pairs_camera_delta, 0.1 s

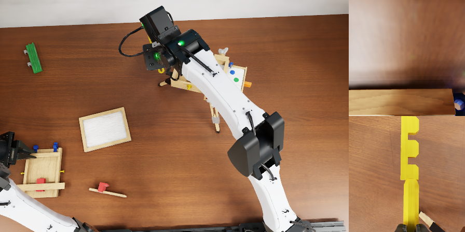R -48 -173 827, -26 -16 95, 95 -23 22, 8. L -438 120 891, 58 26 77, -4 -94 35, 12. Camera 896, 0 -37 -93

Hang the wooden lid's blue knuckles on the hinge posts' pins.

R: position x=-24 y=+19 z=-29 rotation rx=+2.1 ry=-0.6 rz=-0.6 grip=-8 | L: position x=+0 y=+0 z=+0 rotation rx=-0.1 ry=+0.0 rz=+0.0 grip=-12
